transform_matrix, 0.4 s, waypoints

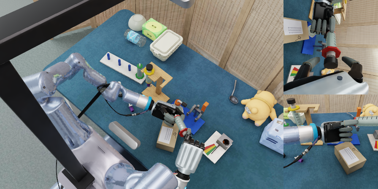R 294 -176 225, 79 48 -38, 37 12 92, 53, tips 3 64 133, 5 137 141, -7 87 84, -25 86 81, -44 91 80. L 336 -99 195, -30 -80 52, 68 -56 -48, 29, tips -1 68 136, 1 121 144, 11 83 87, 29 84 82, 48 90 80. Camera -112 -302 1196, 38 34 -86, 67 -74 0
right matrix: -0.491 0.369 0.789 0.294 0.868 0.124 0.481 -0.176 0.079 0.921 -0.381 0.225; gripper: 0.053; thumb: 0.003 0.064 0.133; index: 0.005 0.137 0.141; middle: -0.007 0.087 0.084; ring: -0.025 0.086 0.081; little: -0.044 0.091 0.080
left matrix: -0.671 0.678 -0.301 0.336 -0.206 -0.560 -0.803 -0.099 -0.712 -0.476 0.515 0.195; gripper: 0.029; thumb: -0.001 0.068 0.136; index: 0.001 0.121 0.144; middle: 0.011 0.083 0.087; ring: 0.029 0.084 0.082; little: 0.048 0.090 0.080

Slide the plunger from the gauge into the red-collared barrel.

right matrix: -0.493 0.375 0.785 0.294 0.866 0.128 0.483 -0.178 0.080 0.918 -0.389 0.226; gripper: 0.064; thumb: 0.003 0.062 0.133; index: 0.005 0.138 0.141
left matrix: -0.668 0.684 -0.294 0.338 -0.207 -0.550 -0.810 -0.098 -0.715 -0.480 0.508 0.194; gripper: 0.000; index: 0.001 0.120 0.144
